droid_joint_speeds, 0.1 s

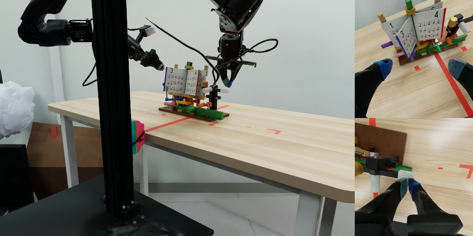R joints 39 39 -50 83 61 -22 -67, 345 -155 131, 27 15 -95, 12 -98 -12, 0. L joints 20 -35 32 128 -6 22 37, 250 82 191, 81 -23 -54, -36 -92 -15, 94. Camera -400 -547 230, 75 61 -25, 63 -77 0

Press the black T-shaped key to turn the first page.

[-0.04, -0.03, -0.01, -0.10, 0.00, 0.07, 0.10, 1.00, 0.00, 0.00, 0.00, 0.00, 0.00, 0.00, 0.00, 0.01]
